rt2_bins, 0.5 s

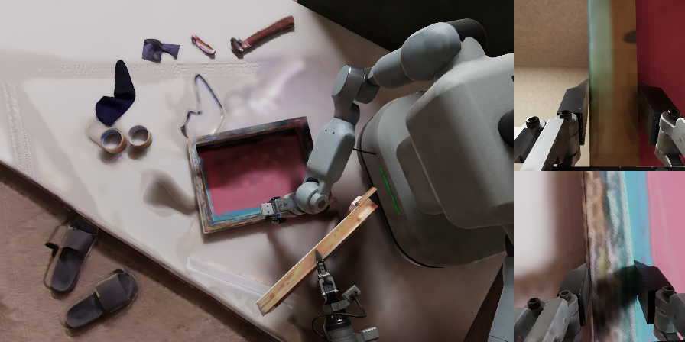R 431 -74 21, 47 -7 -88, -13 -99 1, 33. L 349 107 362, -7 -99 -13, -7 14 -99, 34. Camera 507 61 1455, -7 -21 -98, -95 32 0

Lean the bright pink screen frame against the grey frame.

0 128 126 143 139 126 129 255 128 128 128 128 128 128 255
